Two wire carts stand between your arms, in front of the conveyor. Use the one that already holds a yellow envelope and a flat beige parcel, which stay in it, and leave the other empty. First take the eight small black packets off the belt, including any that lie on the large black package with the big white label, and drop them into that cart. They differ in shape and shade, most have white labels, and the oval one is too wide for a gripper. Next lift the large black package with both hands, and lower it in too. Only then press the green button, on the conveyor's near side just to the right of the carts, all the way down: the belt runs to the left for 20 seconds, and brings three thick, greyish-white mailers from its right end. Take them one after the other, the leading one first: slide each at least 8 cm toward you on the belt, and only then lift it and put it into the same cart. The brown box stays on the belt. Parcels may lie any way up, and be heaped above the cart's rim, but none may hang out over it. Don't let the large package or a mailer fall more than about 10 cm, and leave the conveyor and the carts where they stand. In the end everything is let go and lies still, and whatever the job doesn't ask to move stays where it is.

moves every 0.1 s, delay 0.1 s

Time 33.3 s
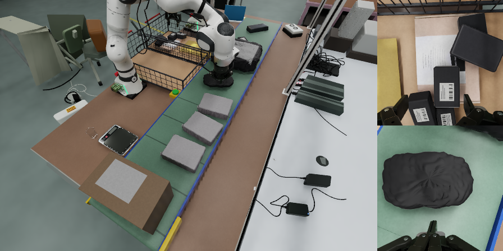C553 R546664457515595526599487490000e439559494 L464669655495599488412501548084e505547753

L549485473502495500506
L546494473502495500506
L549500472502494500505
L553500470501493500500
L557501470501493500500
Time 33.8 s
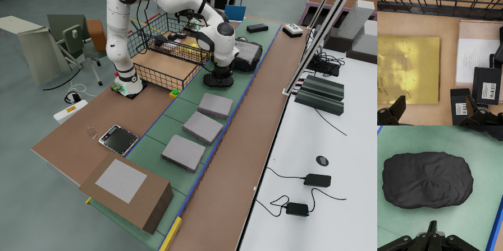C553 R546664457515595526599487490000e439559494 L490663641496599491407500538090e504547753

L557501472502493500500
L558501475502493500500
L559500476502493500500
L558500478501493500500
L558500478501493500500
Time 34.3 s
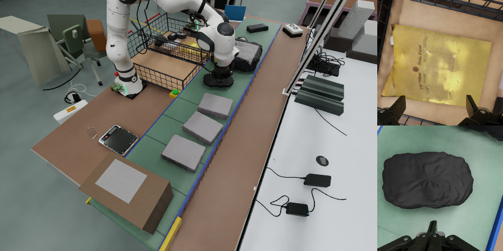C553 R546664457515595526599487490000e439559494 L521663628498600493403499524090e500541735

L559501478502494500500
L559501479502494500500
L559501478502493500500
L559501478501493500500
L559501478502493500500
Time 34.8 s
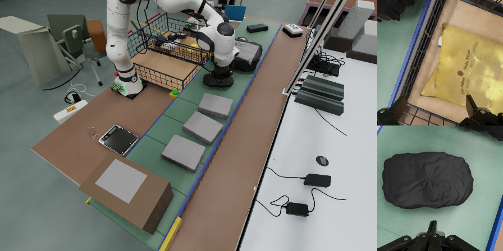C553 R546664457515595526599487490000e439559494 L553663617499600495401499510090e509537714

L560501478502493500500
L559500478502492500500
L559500478502492500500
L559501479502493500500
L559501478502493500500
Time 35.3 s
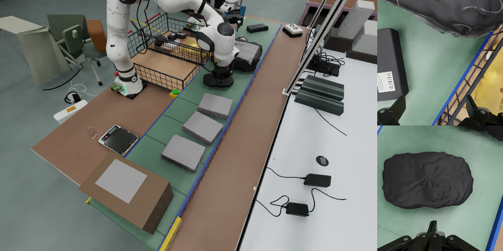C553 R546664457515595526599487490000e439559494 L585663606500600497400499495090e531538697

L553501480502494500500
L547500482502494500500
L532500487501496500500
L522500491501498500500
L507501496
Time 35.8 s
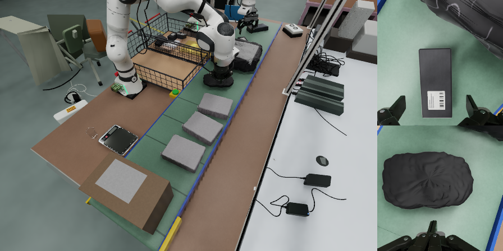C553 R546664457515595526599487490000e439559494 L609664598500600500401500485090e551544688

hold
L498501500
hold
hold
hold
hold
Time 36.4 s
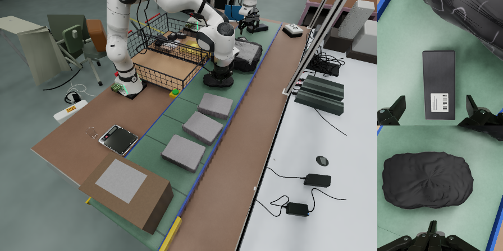C553 R546664457515595526599487490000e439559494 L610664597500600500401500485090e552545687

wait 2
L499510500
L499520499
L499530499
L500533498
L501527499
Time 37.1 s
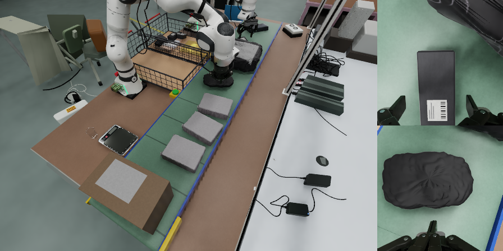C553 R546664457515595526599487490000e439559494 L609672598499600500401500485090e555547685

L501522498
L501511499
L501504499
L500500499500499499460
L500500500500499499460
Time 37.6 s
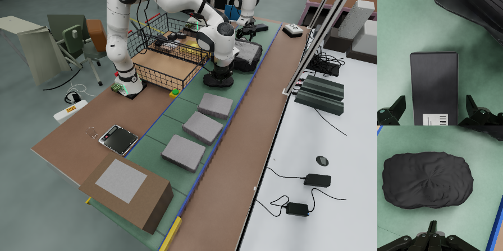C553 R546664457515595526599487490000e439559494 L609680597500600500401500484089e559550683

L500501500500500500460
L501501500500500500460
L501501500500500500460
L501501500500500500460
L501501500500500500460
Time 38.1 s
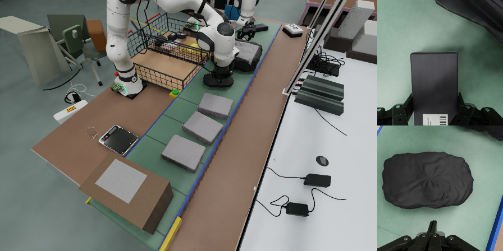C553 R546664457515595526599487490000e439559494 L609680597500600500401500484065e559550683

L501501500500500500460
L500491500
L500481500
L496463501
L492454503
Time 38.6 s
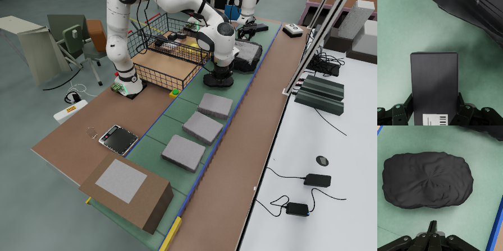C553 R546664457515595526599487490000e439559494 L610676597501600500401501484065e556548684

L476465510500503501490
L463481516500506501490
L446496523500508501490
L440497524499510500490
L435498526499510500490
